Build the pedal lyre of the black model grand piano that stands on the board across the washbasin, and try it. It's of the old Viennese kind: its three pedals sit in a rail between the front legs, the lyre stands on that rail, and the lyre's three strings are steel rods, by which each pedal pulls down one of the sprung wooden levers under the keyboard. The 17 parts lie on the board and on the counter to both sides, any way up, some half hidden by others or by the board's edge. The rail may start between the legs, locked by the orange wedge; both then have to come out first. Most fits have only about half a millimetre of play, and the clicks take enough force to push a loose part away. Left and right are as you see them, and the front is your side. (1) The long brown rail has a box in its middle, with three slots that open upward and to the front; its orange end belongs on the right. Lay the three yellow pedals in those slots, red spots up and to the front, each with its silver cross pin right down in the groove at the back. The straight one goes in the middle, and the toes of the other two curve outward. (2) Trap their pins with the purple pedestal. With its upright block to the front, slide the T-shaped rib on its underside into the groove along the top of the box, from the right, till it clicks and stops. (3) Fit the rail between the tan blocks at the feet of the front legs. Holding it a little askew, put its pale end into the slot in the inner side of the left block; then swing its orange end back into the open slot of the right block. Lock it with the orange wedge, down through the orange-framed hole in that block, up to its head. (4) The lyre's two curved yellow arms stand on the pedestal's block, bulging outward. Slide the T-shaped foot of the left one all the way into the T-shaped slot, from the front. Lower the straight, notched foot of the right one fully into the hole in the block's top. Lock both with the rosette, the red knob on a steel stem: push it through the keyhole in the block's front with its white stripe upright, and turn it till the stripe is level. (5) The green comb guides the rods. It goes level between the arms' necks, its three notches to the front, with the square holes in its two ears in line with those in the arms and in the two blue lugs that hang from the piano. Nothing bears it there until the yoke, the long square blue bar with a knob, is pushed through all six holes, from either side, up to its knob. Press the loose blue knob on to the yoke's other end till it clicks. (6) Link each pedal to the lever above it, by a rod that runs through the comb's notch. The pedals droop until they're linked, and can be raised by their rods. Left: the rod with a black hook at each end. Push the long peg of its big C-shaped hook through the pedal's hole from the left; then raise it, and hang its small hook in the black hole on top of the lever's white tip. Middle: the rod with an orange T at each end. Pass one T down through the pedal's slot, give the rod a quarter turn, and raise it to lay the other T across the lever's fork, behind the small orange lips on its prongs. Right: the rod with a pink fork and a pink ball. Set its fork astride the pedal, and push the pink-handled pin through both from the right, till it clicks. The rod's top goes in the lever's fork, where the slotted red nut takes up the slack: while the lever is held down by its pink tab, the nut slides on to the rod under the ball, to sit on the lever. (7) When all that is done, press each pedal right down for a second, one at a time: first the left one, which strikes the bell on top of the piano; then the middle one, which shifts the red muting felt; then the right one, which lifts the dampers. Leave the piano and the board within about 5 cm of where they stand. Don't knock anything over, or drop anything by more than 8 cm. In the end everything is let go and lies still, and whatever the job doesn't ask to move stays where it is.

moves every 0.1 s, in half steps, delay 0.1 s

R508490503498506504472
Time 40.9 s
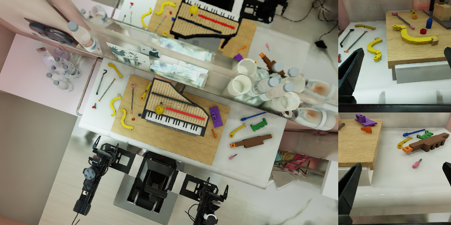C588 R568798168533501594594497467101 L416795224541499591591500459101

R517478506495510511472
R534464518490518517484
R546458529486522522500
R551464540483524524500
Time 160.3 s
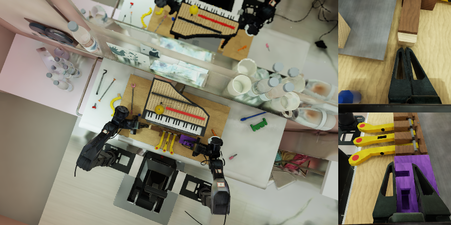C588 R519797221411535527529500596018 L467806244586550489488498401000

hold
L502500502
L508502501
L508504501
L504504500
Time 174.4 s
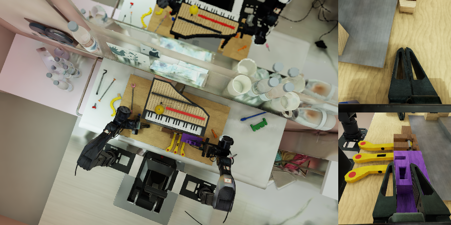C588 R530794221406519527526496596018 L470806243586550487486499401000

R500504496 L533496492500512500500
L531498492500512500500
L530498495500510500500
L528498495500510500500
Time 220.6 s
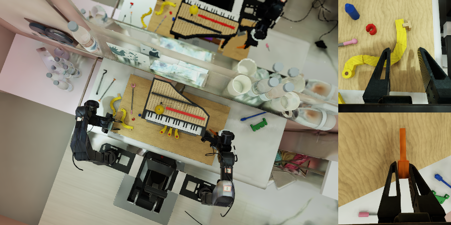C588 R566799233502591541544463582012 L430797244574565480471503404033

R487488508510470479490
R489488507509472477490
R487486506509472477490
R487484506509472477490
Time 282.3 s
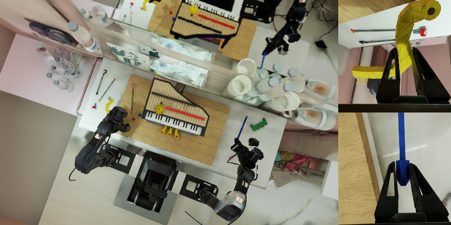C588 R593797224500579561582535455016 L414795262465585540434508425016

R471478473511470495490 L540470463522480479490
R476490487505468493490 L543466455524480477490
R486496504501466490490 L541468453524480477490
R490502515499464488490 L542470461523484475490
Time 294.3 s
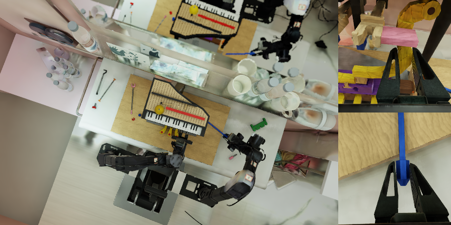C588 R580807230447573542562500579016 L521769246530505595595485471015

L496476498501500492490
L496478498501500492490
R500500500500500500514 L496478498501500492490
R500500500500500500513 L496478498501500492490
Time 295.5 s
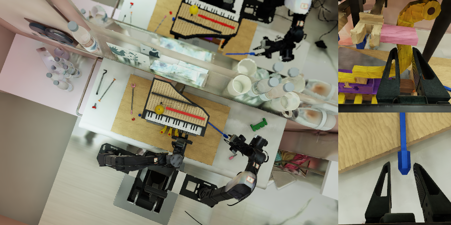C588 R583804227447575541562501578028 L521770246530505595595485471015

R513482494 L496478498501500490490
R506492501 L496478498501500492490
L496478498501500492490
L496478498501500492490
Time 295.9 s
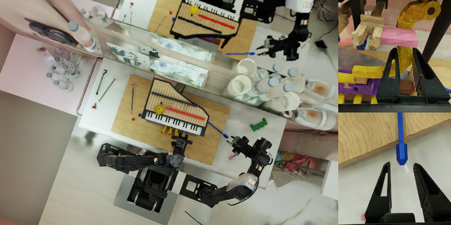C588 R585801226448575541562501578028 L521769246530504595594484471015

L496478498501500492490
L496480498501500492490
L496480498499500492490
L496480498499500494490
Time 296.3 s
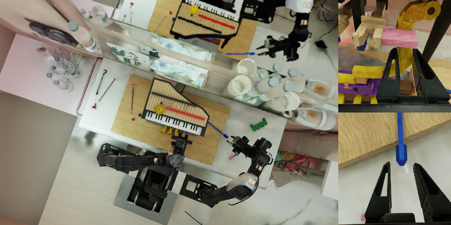C588 R585801226447574541562501578028 L521769246530504595594484471015

L496478498501500494490
L496476498501500492490
L496478498501500490490
L496478498501500492490
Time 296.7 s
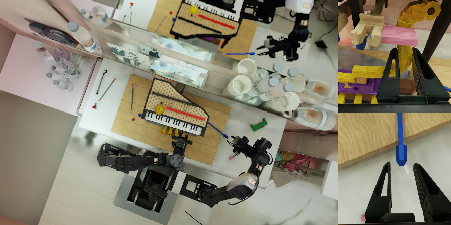C588 R585801226447574541562501578028 L521769246530505595595485471015

L496478498501500492490
L496478498501500492490
L496478498501500492490
L496478498501500492490
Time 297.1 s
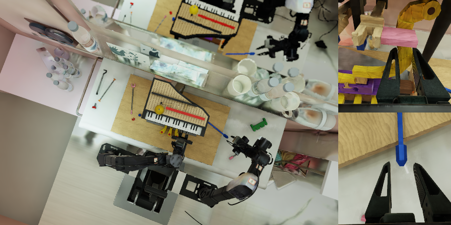C588 R585801226447574541562501578028 L521769246530504595594484471015

L496478498501500492490
L496480498499500492490
L496480498499500492490
L496478498501500492490
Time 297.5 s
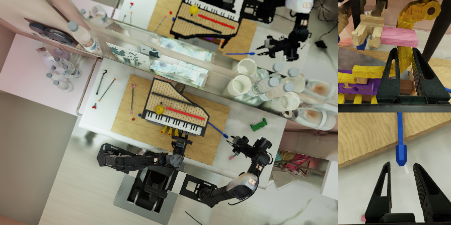C588 R585801226447574541562501578028 L521770246530505595595485471015

L496476498501500492490
L496478498501500492490
L496478498501500492490
L496478498501500492490
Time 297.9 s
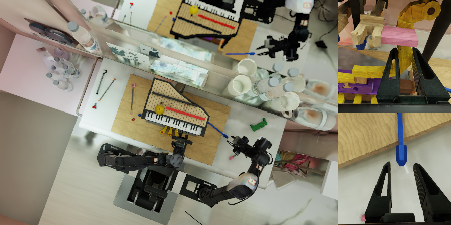C588 R585801226447574541562501578028 L521769246530505595595485471015

L496478498501500492490
L496478498501500492490
L496478498501500492490
L496478498501500492490
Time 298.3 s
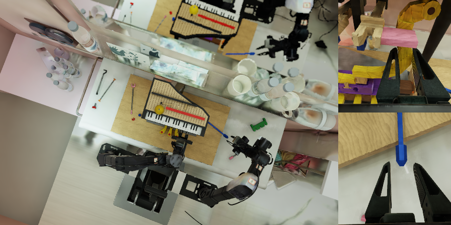C588 R585801226447574541562501578028 L521769246530504595594484471015

L496480498499500492490
L496480498499500492490
L496480498501500494490
L496478498501500492490
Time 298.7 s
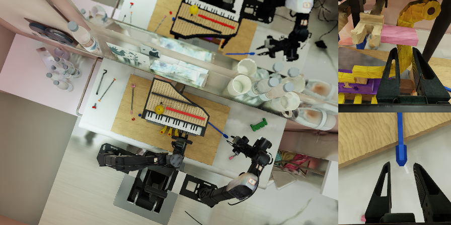C588 R585801226447574541562501578028 L521769246530505595595485471015

L496478498501500492490
L496478498501500492490
L496478498501500492490
L496478498501500492490
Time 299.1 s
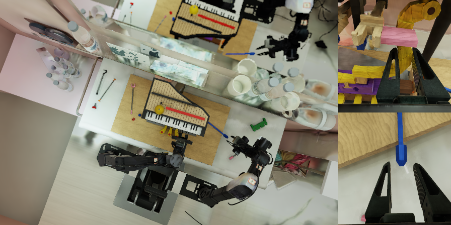C588 R585801226447574541562501578028 L521769246530505595595485471015

L496478498501500492490
L496478498501500492490
L496480498499500492490
L496480498499500492490
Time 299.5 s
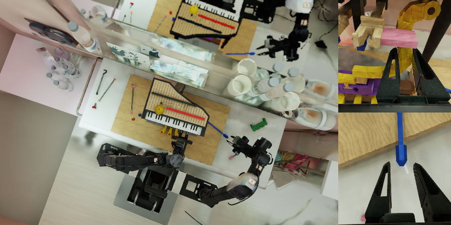C588 R585801226447574541562501578028 L521769246530504595595484471015

L496478498501500492490
L496476498501500492490
L496478498501500492490
L496478498501500492490
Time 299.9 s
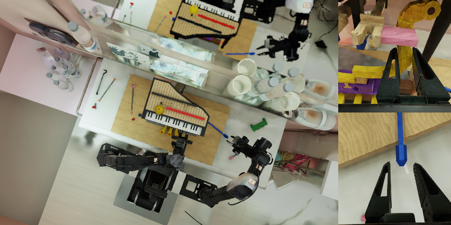C588 R585801226447574541562501578028 L521769246530505595595485471015

L496478498501500492490
L496484500501500492490
L499496506503500494490
L499502510
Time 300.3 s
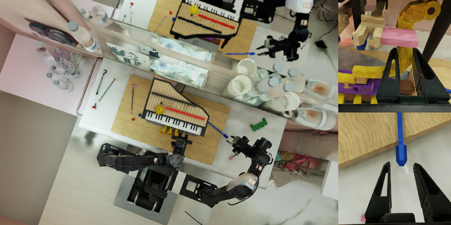C588 R585801226447574541562501578028 L521769246530504595594484471015

L499498506
L495488507
L496484502501500494490
L496482502501500494490
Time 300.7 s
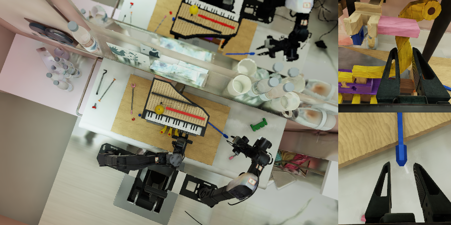C588 R585801226447574541562501578028 L522771247530503595594485470016

L496482502499498494490
L496482502499498492490
L496482502501500492490
L496482502501500492490
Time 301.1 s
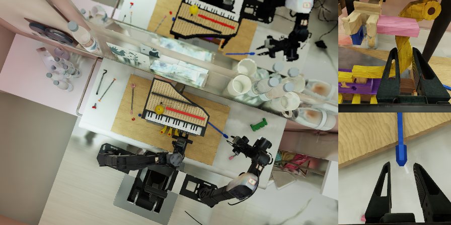C588 R585801226447574541562501578028 L522772247530504595594485471016

L496482502501500492490
L496482502501500494490
L496482502501500494490
L496482502501500492490
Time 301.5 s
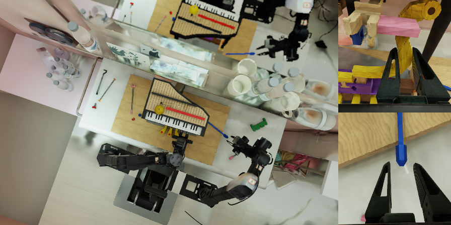C588 R585801226447574541562501578028 L522772247530504595594486470015

L496482502499500492490
L496482502499500494490
L496480502501498494490
L494478501501498492490
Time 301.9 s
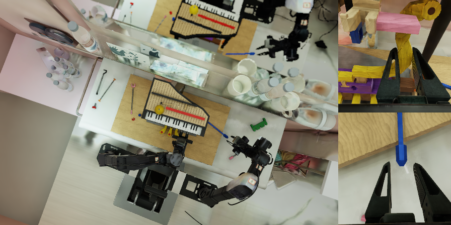C588 R585801226447574541562501578028 L522772247530504595595486470016

L496478500501500490490
L496478500501500492490
L494478501501500492490
L494478501501500492490
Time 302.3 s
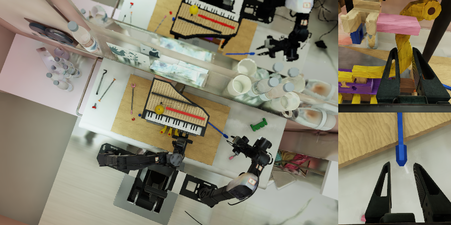C588 R585801226447574541562501578028 L522772247530504595595486471016

L496478500501500492490
L496478500501500492490
L496478500501500492490
L496478500501500492490
L496478502501500492490
L496478502501500492490
L496484500499500494490
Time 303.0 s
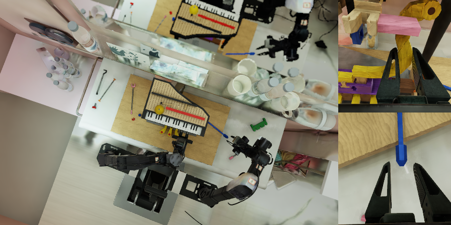C588 R585801226447574541562501578028 L522772247530504595594485471016

L496484500
L496484500
L496482500501500494490
L496482500501500494490
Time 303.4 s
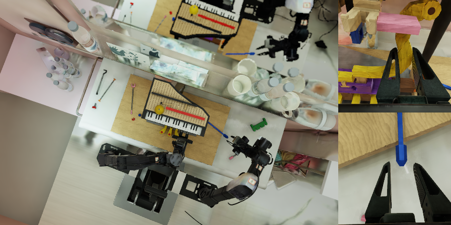C588 R585801226447574541562501578028 L522772247530504595595486470016

L496484500501500494490
L496484500499500494490
L496486500
L496484500
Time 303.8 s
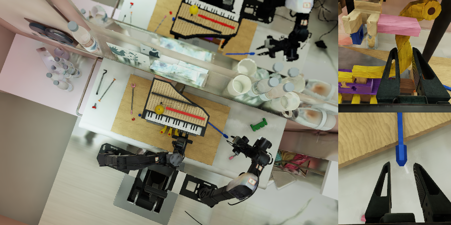C588 R585801226447574541562501578028 L522772247530504595594486470016

L496482500501498494490
L496482500501500494490
L496484502501500494490
L496486500
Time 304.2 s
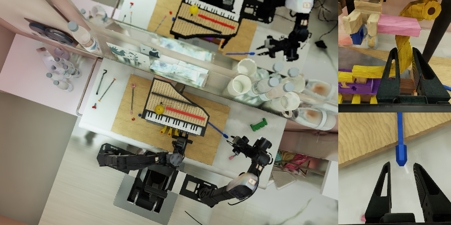C588 R585801226447574541562501578028 L522772247530504595594485471015

L498486500
L498486500
L496486500
L492482501499498490490
L488480501499496488490
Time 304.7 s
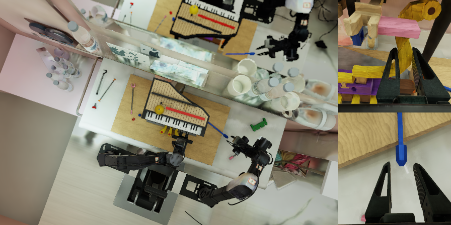C588 R585801226447574541562501578028 L522771247530503595594485471015

L490486501499498488490
L494490501499498488490
L496496500501498492490
L496502500
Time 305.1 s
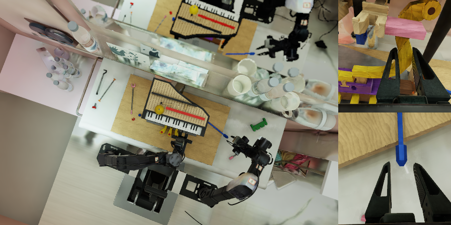C588 R585801226447574541562501578028 L521771247529502596594480472015

hold
L500504500
L500506500500502496490
hold
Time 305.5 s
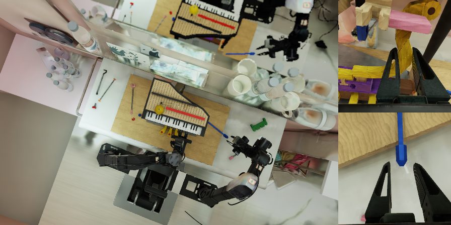C588 R585801226447574541562501578028 L521773247529502596594480472015

L498502500
L498500502
hold
L498496502
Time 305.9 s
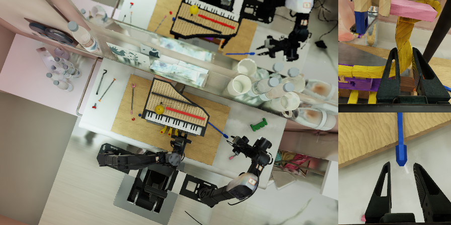C588 R585801226447574541562501578028 L521775247530502595594480471015

L498492502
L498490500
L498490500
L498490502
L498490502
L498490500
L498490500
L498490502
L498490502
L498490500
L498490502
L498490502
L498490502
L498490500
L498490502
L498490500
L498492500
L498492500
L498492500
L498492500
L498492500
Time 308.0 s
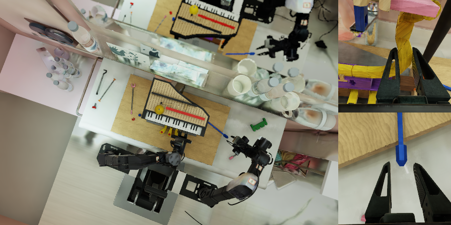C588 R585801226447574541562501578028 L521775247530502595594480471015

L498492500
L500494500
hold
L500500500
L500504500
L500506500
L502506500
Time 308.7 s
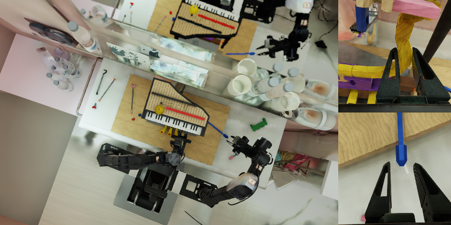C588 R585801226447574541562501578028 L521775247530502596593478471015

L502506500
L502508500
L502508500
L502508500
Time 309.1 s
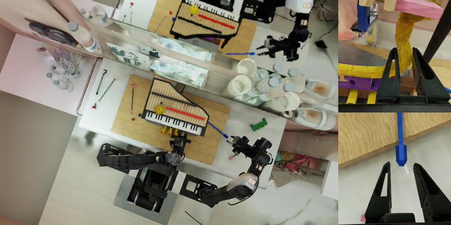C588 R585801226447574541562501578028 L521775247529501596593478472015

L502506500
L502506500
L502506500
L502506500
L502506500
L502506500
L502506500
L502504500
L502504500
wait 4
L500500500
hold
hold
hold
L500498500500500500514
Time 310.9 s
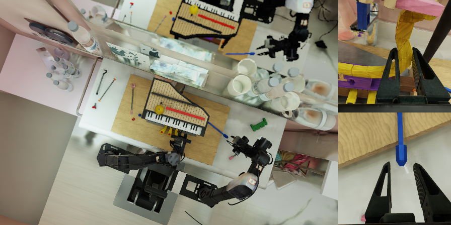C588 R585801226447574541562501578028 L521775247530501596593478471016

L500498500500500500514
L496494500500498500510
L494486501
L491480493
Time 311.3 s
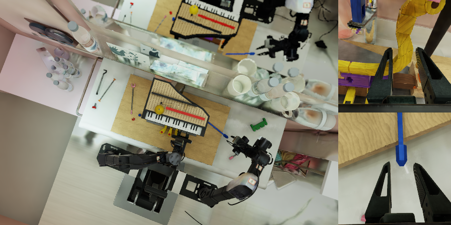C588 R585801226447574541562501578028 L522777247530502595593479471028

L488478485502498496500
L485478478
L487480471
L487480473
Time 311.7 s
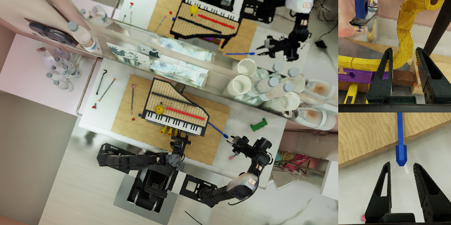C588 R585801226447574541562501578028 L521777244530502595594479471028

L486480480
L486480482
L486480484
L488480483
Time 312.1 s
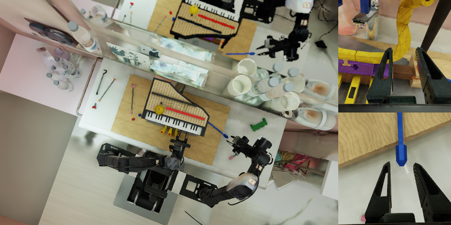C588 R585801226447574541562501578028 L520777241530502595594479471028

L488482483
L490482487
L491482493
L492480499
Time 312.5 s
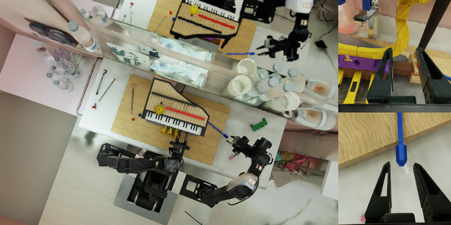C588 R585801226447574541562501578028 L519777239530502595593479471028

L492480499
L492480499
L490480499
L490482499
L494486499
L496490498
